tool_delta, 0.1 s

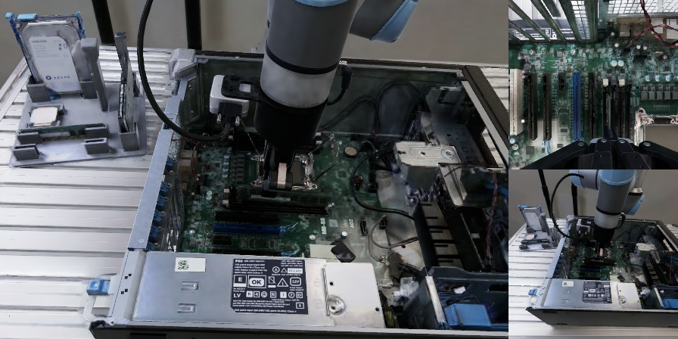R 45 428 367, -8 100 1, 2 0 100, 3. Camera 497, 4 73 69, 100 -5 0

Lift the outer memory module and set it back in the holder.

R500499492500499500497
